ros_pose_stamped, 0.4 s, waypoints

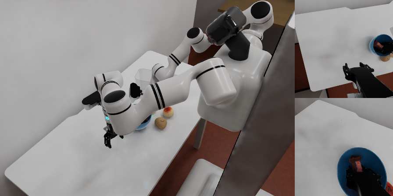R 367 69 34, 25 18 -95, 58 -82 0, 46. L 322 300 153, -1 0 -100, -16 -99 0, 62. Camera -136 744 1006, 40 -60 -70, -83 -56 0
right_pose: {position: {x: 0.3675, y: 0.0686, z: 0.0338}, orientation: {x: -0.942, y: -0.298, z: -0.148, w: 0.049}}
right_gripper: {position: 0.0462}
left_pose: {position: {x: 0.3224, y: 0.2999, z: 0.1526}, orientation: {x: -0.997, y: 0.081, z: 0.003, w: 0.001}}
left_gripper: {position: 0.0616}

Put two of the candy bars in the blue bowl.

right_pose: {position: {x: 0.3633, y: 0.0658, z: 0.0538}, orientation: {x: -0.942, y: -0.297, z: -0.148, w: 0.050}}
right_gripper: {position: 0.0496}
left_pose: {position: {x: 0.3226, y: 0.2995, z: 0.1532}, orientation: {x: -0.997, y: 0.082, z: 0.002, w: -0.002}}
left_gripper: {position: 0.0620}
